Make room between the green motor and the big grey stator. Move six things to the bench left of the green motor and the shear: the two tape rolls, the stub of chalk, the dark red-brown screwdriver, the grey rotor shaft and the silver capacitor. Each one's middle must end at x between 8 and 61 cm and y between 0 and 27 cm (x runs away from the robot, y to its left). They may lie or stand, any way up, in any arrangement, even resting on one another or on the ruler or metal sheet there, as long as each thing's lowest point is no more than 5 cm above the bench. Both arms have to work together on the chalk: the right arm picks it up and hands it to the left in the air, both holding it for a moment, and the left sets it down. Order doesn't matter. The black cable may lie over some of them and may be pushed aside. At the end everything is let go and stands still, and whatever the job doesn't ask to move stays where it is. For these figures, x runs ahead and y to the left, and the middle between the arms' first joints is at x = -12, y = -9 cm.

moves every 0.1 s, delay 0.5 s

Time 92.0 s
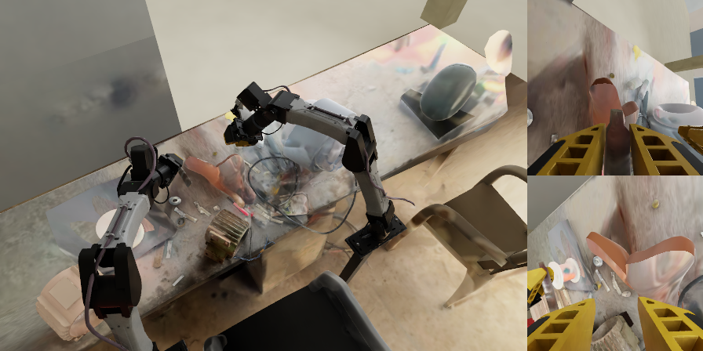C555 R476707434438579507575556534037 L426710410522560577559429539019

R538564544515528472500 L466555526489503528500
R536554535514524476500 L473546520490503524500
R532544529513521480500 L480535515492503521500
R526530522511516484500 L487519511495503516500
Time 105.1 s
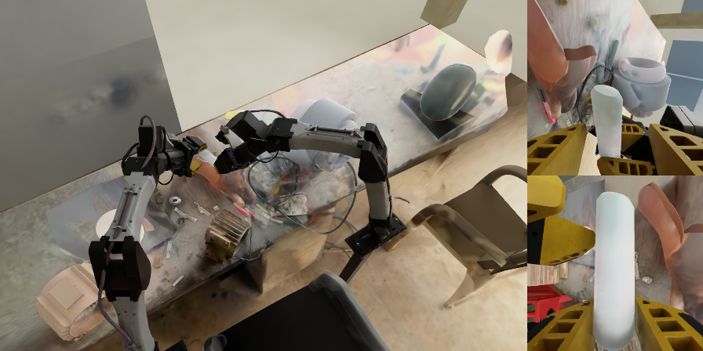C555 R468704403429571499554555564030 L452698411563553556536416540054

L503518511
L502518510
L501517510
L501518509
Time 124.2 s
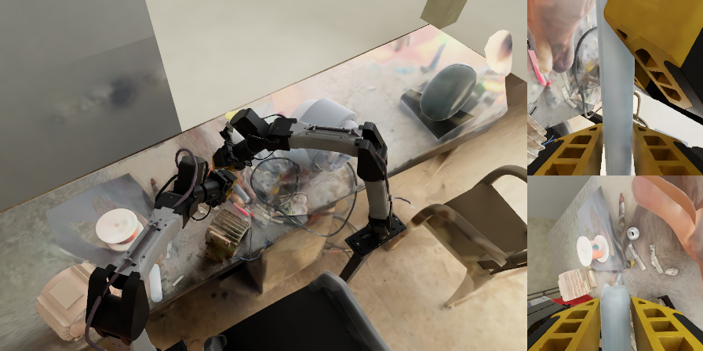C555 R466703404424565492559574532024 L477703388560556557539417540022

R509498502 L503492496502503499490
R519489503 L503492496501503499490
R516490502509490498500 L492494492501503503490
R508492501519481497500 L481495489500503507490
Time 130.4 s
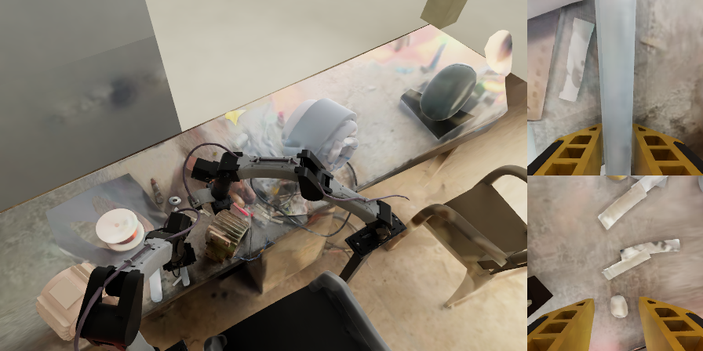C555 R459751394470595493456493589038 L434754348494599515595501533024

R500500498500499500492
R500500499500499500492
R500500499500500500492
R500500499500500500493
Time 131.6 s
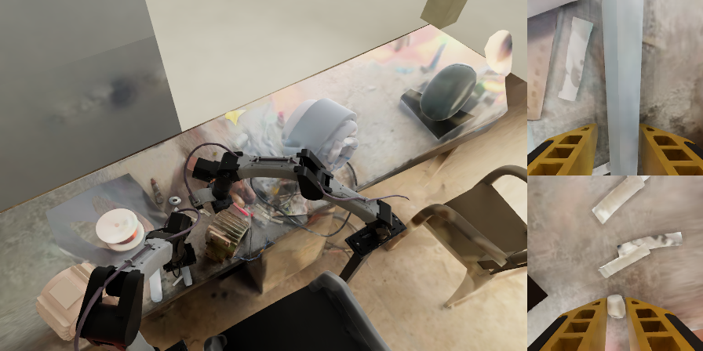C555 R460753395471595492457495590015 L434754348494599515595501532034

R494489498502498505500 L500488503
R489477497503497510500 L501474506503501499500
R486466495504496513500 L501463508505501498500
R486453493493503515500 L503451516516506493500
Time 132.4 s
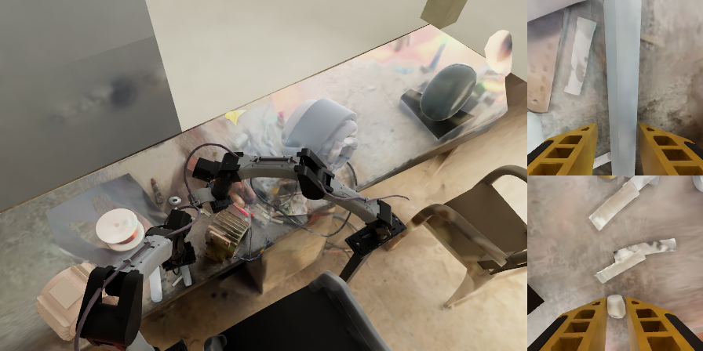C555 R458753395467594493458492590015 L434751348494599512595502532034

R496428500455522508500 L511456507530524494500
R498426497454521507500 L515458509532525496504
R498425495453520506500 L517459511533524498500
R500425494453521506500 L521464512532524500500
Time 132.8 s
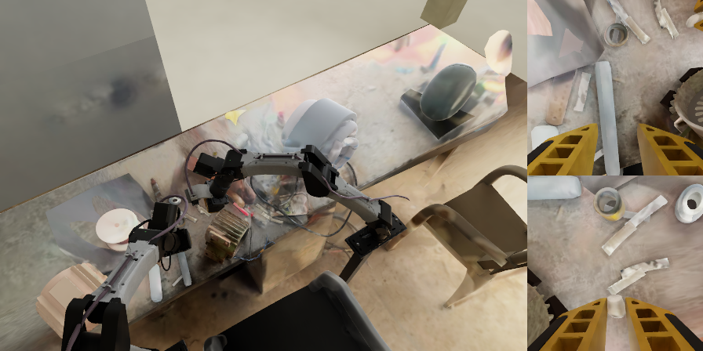C555 R454745391456588481465503594015 L434732357504592540596486523034

R502427494453521505500 L524467513530523501500
R509434493455520502500 L527475513528522500500
R513441491456518500500 L529481513526521500500
R520449489459515499500 L531495510521520499500
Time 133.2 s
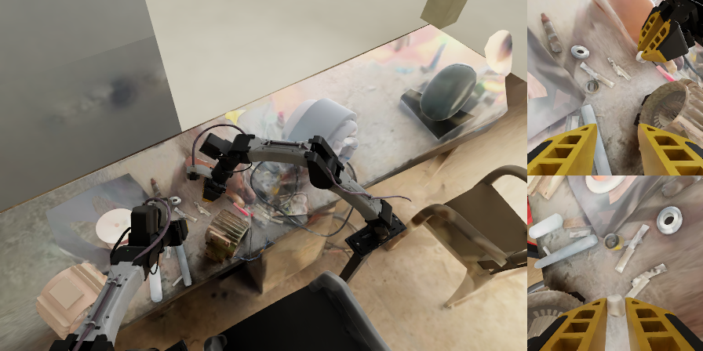C555 R452732393443572460487541590015 L435716364519569569597476497036

R525454489460513497500 L533504507517519499500
R532457488462510497500 L535506502516519499500
R536457487463509497500 L538505497517520499500
R535461488467506497500 L533507492514518500505
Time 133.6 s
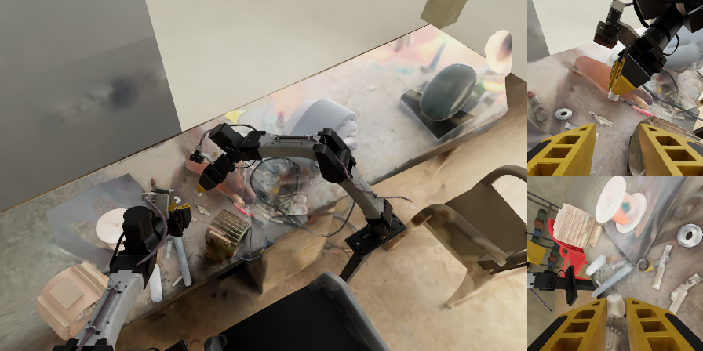C555 R450716393425542449500577563015 L442699373536533587593485468037

R532465490472504497500 L528510489509516500505
R524471494479502497500 L522510488506512501500
R519474496485502498500 L518509488504510501500
R511475499491501500500 L513509488501508501500
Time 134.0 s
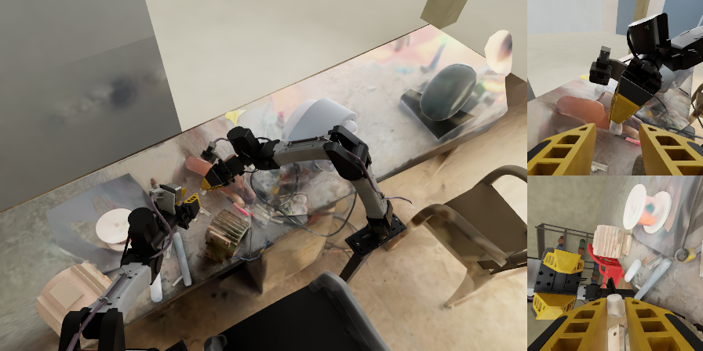C555 R458709388418521446503595532015 L450695379549509587587494451037

R507475502496501502500 L510509490500506501500
R504476503499501504500 L508508490500505501500
R504476503501502505500 L508508491500504501500
R504476504501502505500 L507509491499504501500
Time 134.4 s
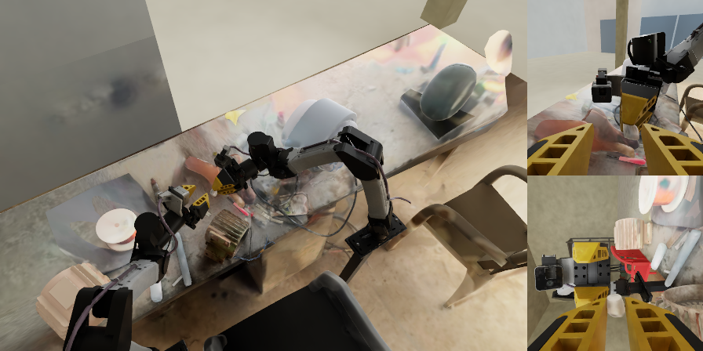C555 R466705385417512445507599510015 L455695379557500582582499443041

R504476504502502505500 L507509491499504501500
R503479504502502505500 L505506493500504501500
R501487503502501504500 L504502495
R499496502 L502501497
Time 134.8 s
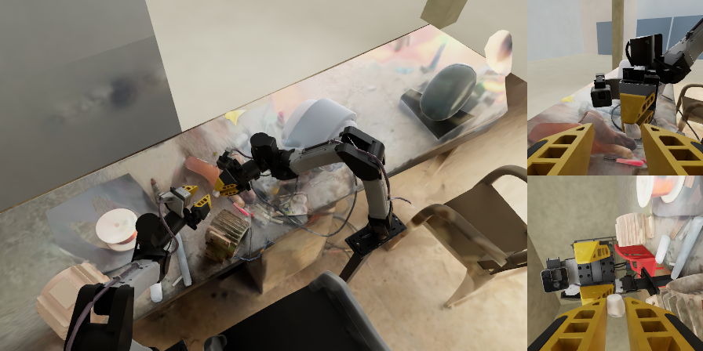C555 R467705384418511444511599503015 L456695378559499581581500441041

R498501502 L501502499
R498501501
R498501501
hold
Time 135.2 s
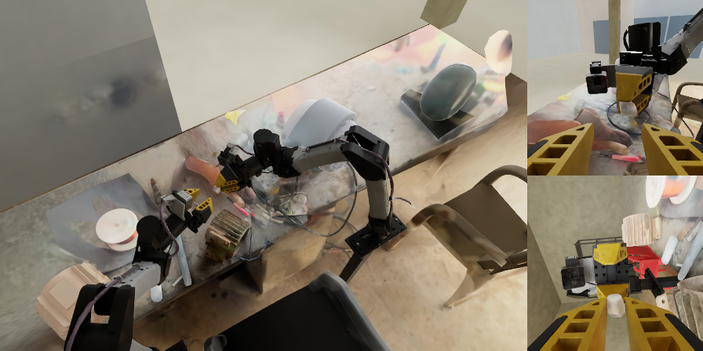C555 R468699384417508445507600504015 L457697377561499579579500439041

hold
hold
hold
hold
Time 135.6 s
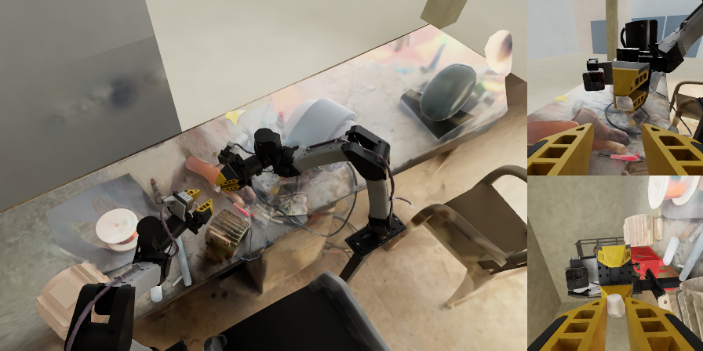C555 R468699385417507445506600504015 L458697376562499578578500438041

hold
L506499503
L511499505
L514498510
L510495515
L506490518502496499500
L503487518502496499500
L500487514502496499500
R500502500 L500489513502496499500
R500502500 L501490513502497499500
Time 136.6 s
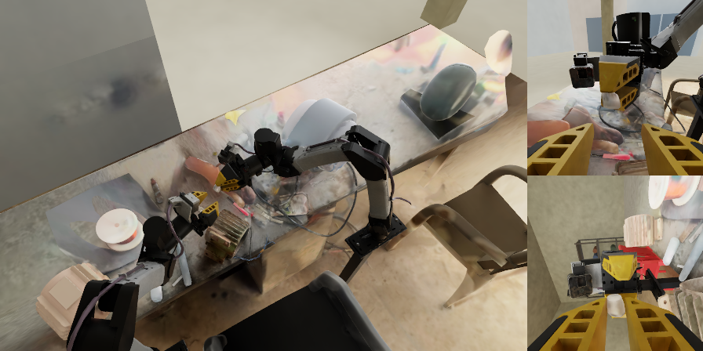C555 R468699385417507445506600504015 L463700376565502576576499435041

L502490515502497500500
L501488513502497500500
L501488512502497499500
L500489512502497499500
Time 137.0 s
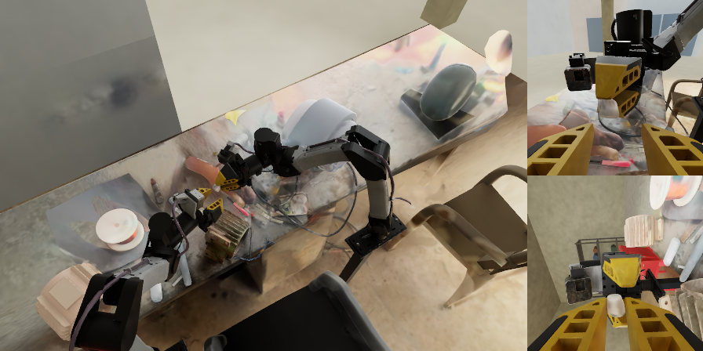C555 R468698385417507445505600505015 L465700379564501577577499436041

L499490511502497499500
L498489509502497499500
L498489508502497499500
L498488508502497499500
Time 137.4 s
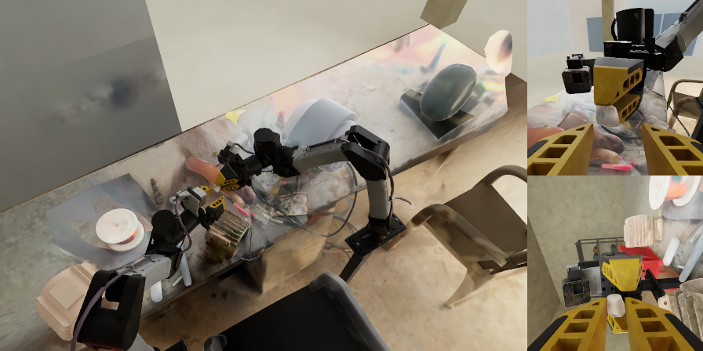C555 R468699385417507445506600504015 L466700381564501577577500436041

L498488508502497499495
L498491506501498499495
L498496504500499500492
L499498502500499500492
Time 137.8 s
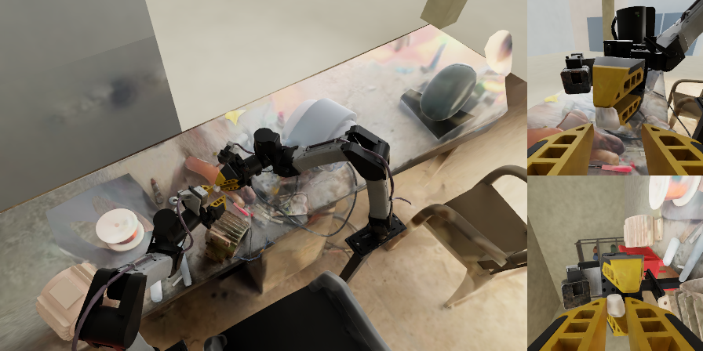C555 R468699385417507445506600504015 L467700381564501577577499436041

L499498501500499500492
L499499500500500500492
L500498500500500500492
L500498499501500500492
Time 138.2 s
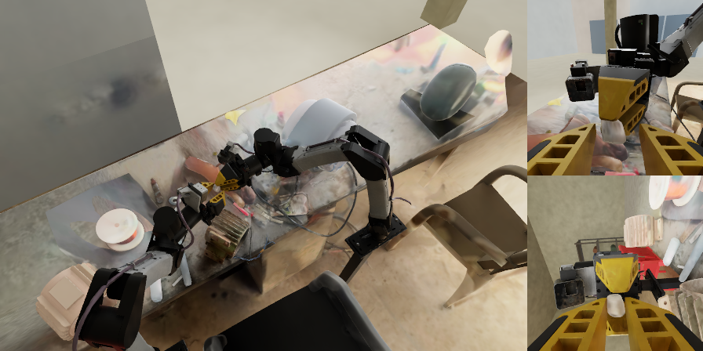C555 R468699385417507445506600504015 L467698383563500578578500437036

L500498499501501500492
L501498499501501500492
L501498498501501500492
L501498498501501500495
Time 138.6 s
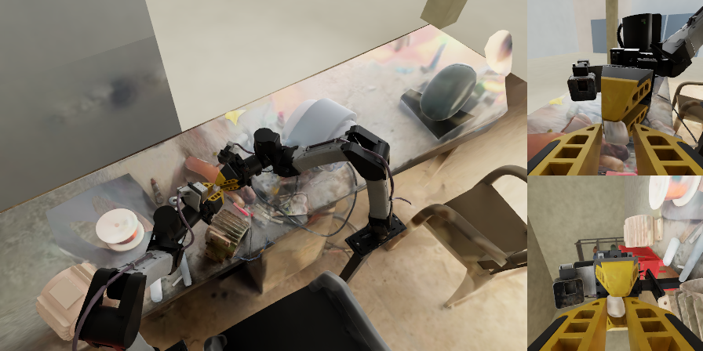C555 R468699385417507445506600504015 L466698383562500579579500438024

L501499498500501500495
L501499498500501500506
L501498498
L501499498
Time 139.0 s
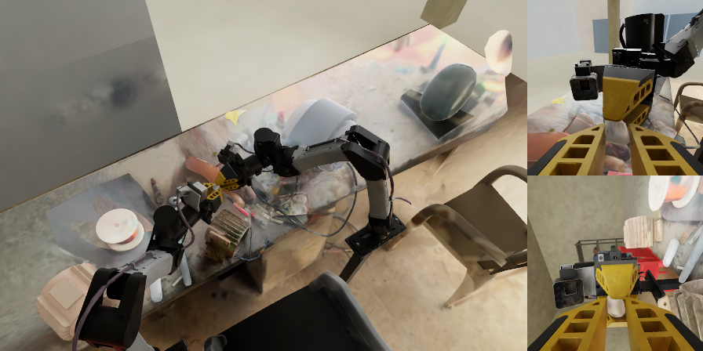C555 R468699385416507446506600504014 L466698384561500579579500439018

L501499498
L501499498
L501499499
L501499499
L501499499
L501499499
L501499499
L501499499
L501499499
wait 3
R500500500499500499522
R500500500499500499522
R500500500500500500513
L497500502
L497501503
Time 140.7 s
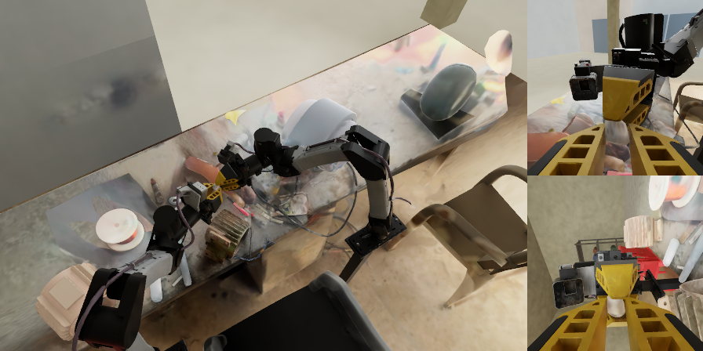C555 R468699385417507445506600504014 L466698384561500579579500439018

L497501503
R511499508 L497501503
R522499516 L498501502
R543493530 L492505505498498504500
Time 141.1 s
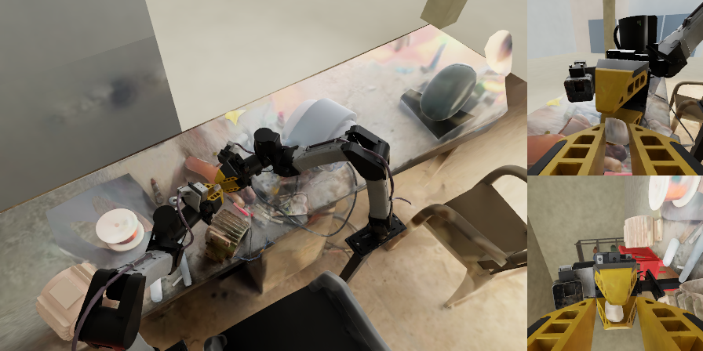C555 R468699385417507445506600504036 L467697383563500577577500437017

R559482539 L486508508496497509500
R559470534502499504500 L474510509494497516500
R552469523503497505500 L465506509495498521500
R538479509503496504500 L459501503497501523500
R529487503502496503500 L462499496498505524500
R519492498502497502500 L465497487497508522500
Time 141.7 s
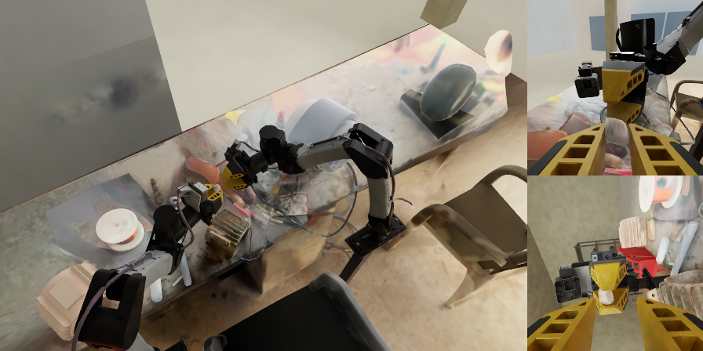C555 R477701395416510447511599501036 L466701384562507578578498438017

R514493497502498502500 L467494482497510521500
R510494496502498502500 L469491476497512518500
R508494497502499502500 L471489472497513517500
R508495498 L475492466496514515500
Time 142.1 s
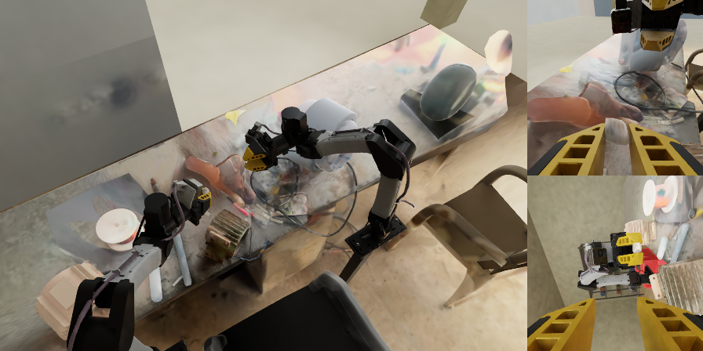C555 R489694402415508447508600502036 L455707385555531577581503441017

R507494499 L477495462495515515500
R506495499 L479508458491517517500
R504497499 L479519456487518519500
L479539463484519524500
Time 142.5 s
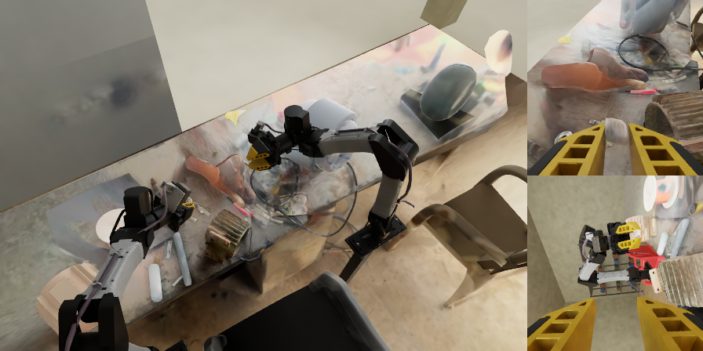C555 R491693402417507445508600502036 L444709378551554567576508436017

L476556471483518529500
L474570475480519532500
L474578471476519534500
L479576472478516527500
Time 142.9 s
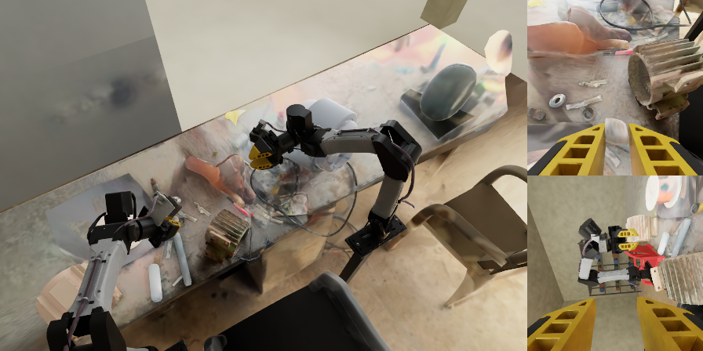C555 R492692402417507445506600504036 L437712362549573547567503425017

L483571475482512520500
L487556483489507512500
L494543487492504506500
L498532488494503502500
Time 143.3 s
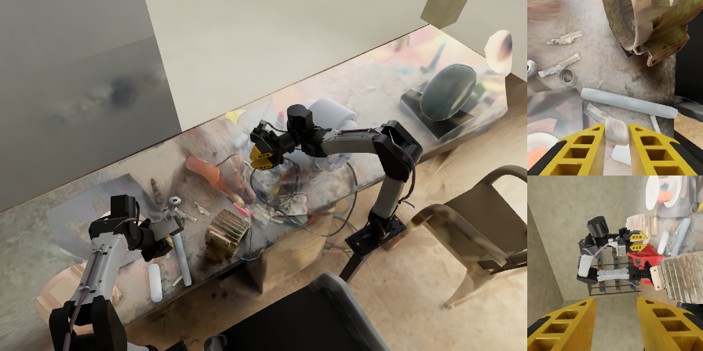C555 R493692402417507445506600504036 L432726353532591525552505415017

L501526489495502500500
L502521489495502499500
L502517490495501499500
L502516490495501499500
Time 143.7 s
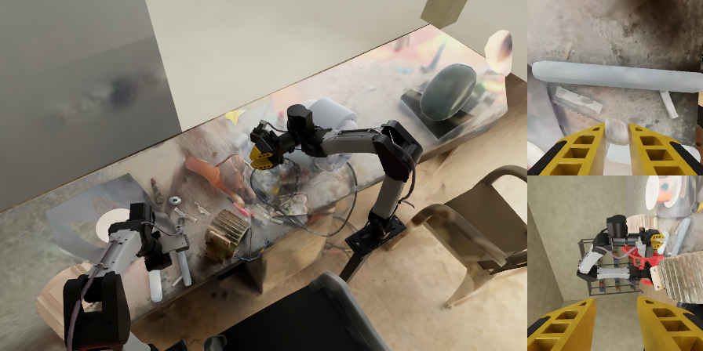C555 R493692402417507445506600504036 L428744349514599509541502409017

L502515490495501499500
L503515490494501498500
L503515491495501498500
L503512492496501498500
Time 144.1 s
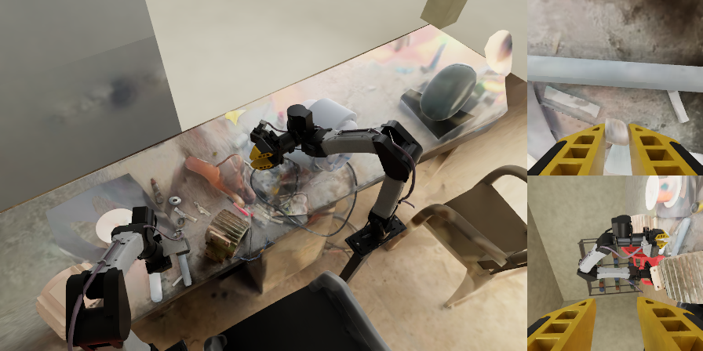C555 R493692402417507445506600504036 L427748348512599509540503409017

L502506495
L502502499
hold
hold
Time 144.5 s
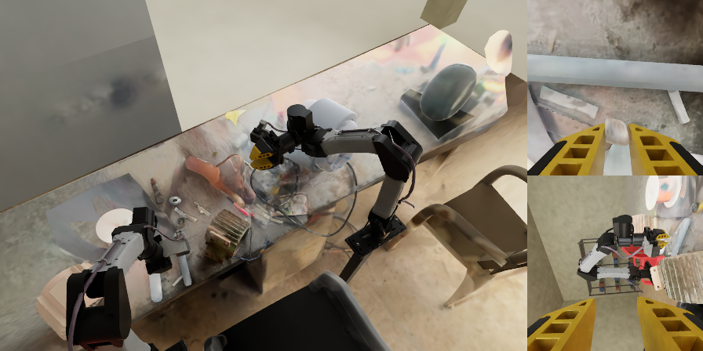C555 R493692402417507445506600504036 L427750348512599507540501408017

hold
hold
hold
hold
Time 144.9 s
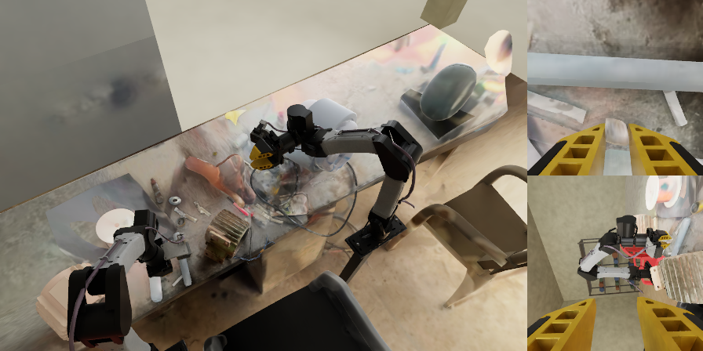C555 R493692402417507445506600504036 L428752346512599504540499408017

hold
L499500500500500500514
L499500500500500500512
L499500500500500500507
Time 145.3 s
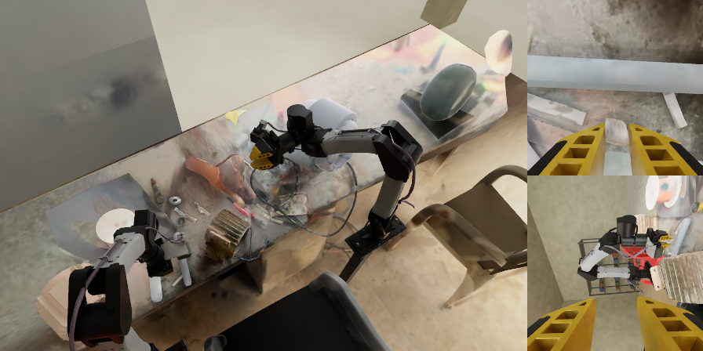C555 R493692402417507445506600504036 L428752346513599504539499408017

hold
hold
hold
L500493501
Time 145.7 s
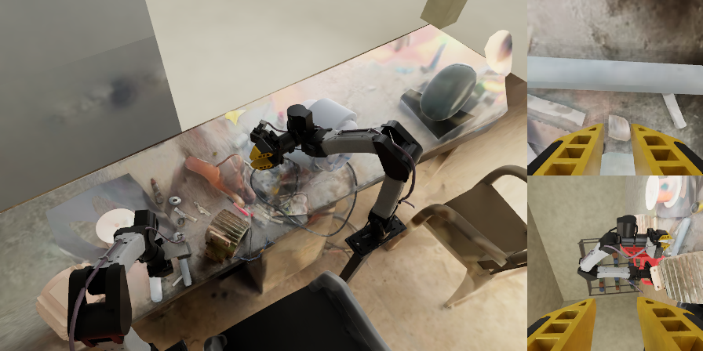C555 R493692402417507445506600504036 L428752346514599504539498408026

L500487502
L499473504
L498458509
L493439514505500501500
L489426515507500502500
L485419511509500502500
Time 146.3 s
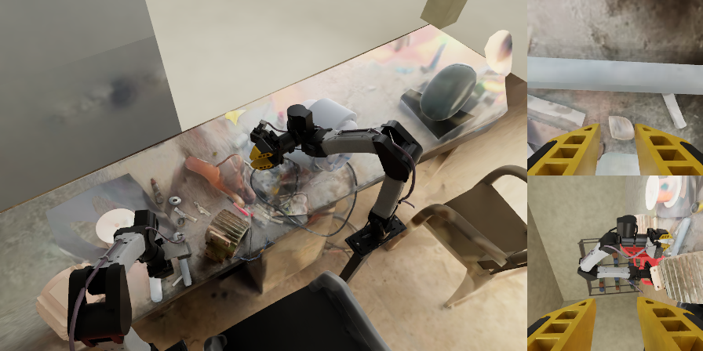C555 R493692402417507445506600504036 L428752346514599503539498408029

L483418505509500502500
L485429499508501502500
L489440498509501502500
L493456497507501502500
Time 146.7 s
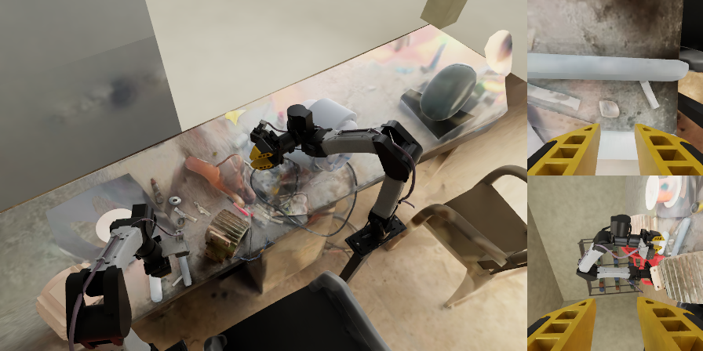C555 R493692402417507445506600504036 L428739344515599496539491408029

L495465497506501502500
L496475499506501501500
L496480501506500501500
L498483501505500501500
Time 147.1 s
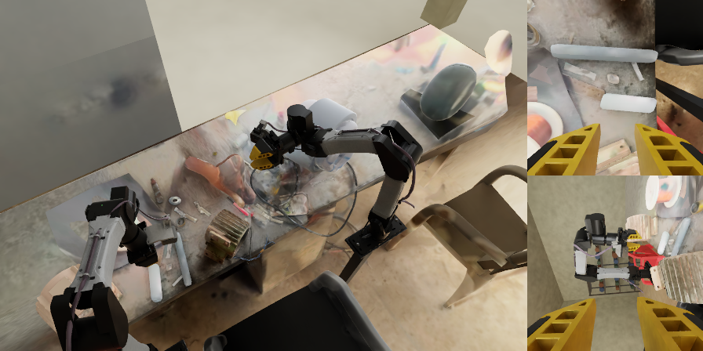C555 R493692402417507445506600504036 L424720344515599499540493408029

L499483501505500501500
L499484500505500501500
L499485501505500501500
L499487501504500501500
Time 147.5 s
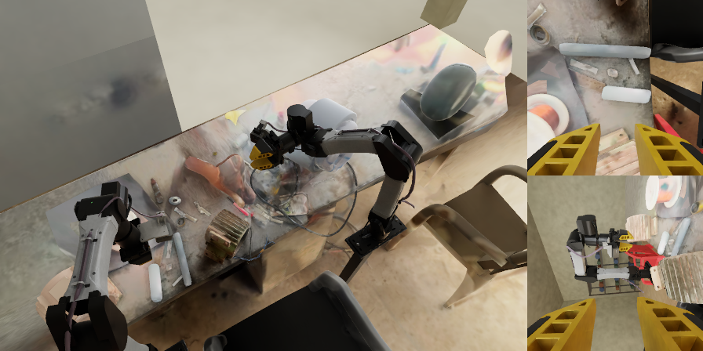C555 R493692402417507445506600504036 L423714343515599500539494408029

L500492500
L500497500
hold
hold
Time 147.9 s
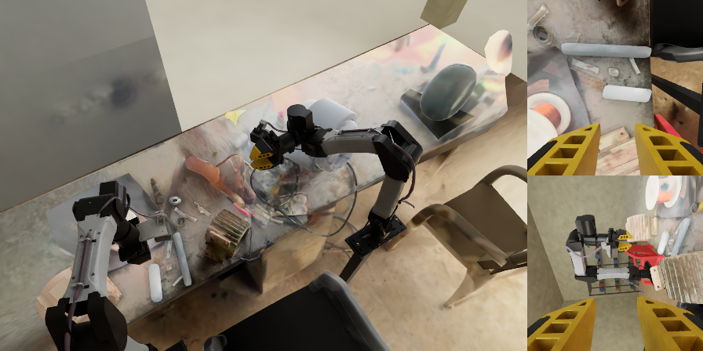C555 R493692402417507445506600504036 L422712343514599501538496408029

hold
hold
hold
hold
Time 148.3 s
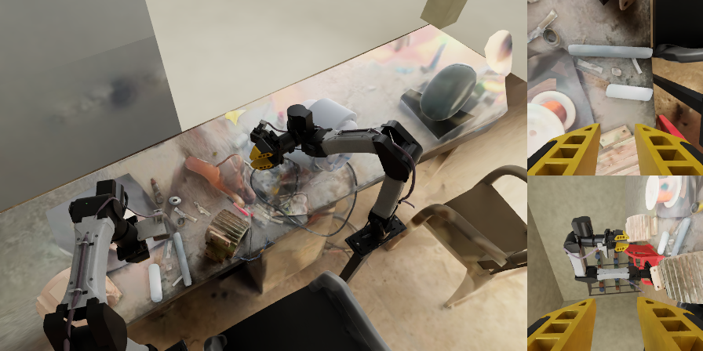C555 R493692402417507445506600504036 L422709343514599504538499408029

hold
hold
hold
hold
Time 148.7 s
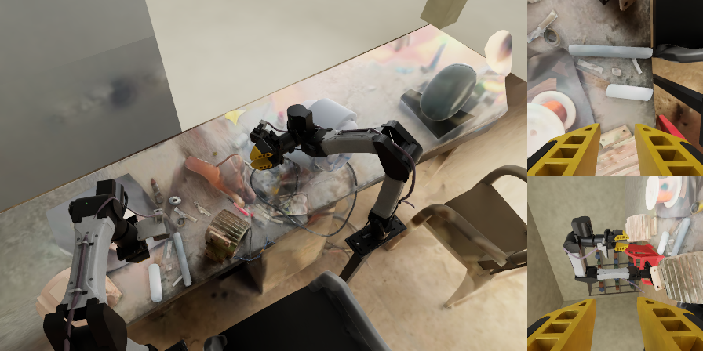C555 R493692402417507445506600504036 L422709343514599504538499408029

hold
hold
hold
hold
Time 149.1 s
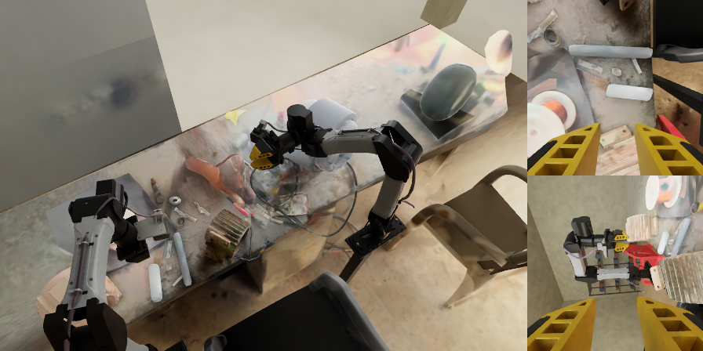C555 R493692402417507445506600504036 L422709343514599504538499408029

done
